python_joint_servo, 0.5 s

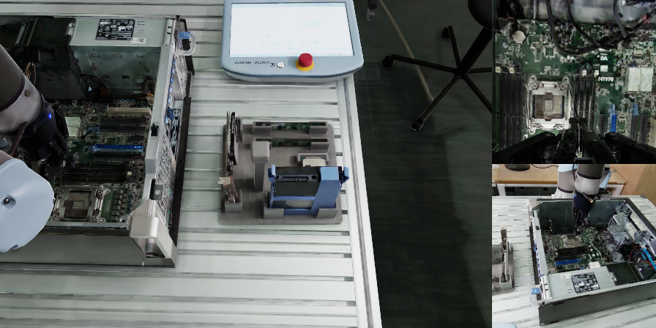R joints 61 -103 135 -126 -89 59, 377 -53 116, 7 0 -100, 100 3 7, 4. Camera 60 -361 734, 46 2 -89, 2 -100 -1
arm.servo_j([1.058, -1.799, 2.351, -2.197, -1.549, 1.033])
arm.gripper.move(0.004)

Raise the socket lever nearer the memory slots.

arm.servo_j([1.114, -1.800, 2.322, -2.141, -1.560, 1.102])
arm.gripper.move(0.000)
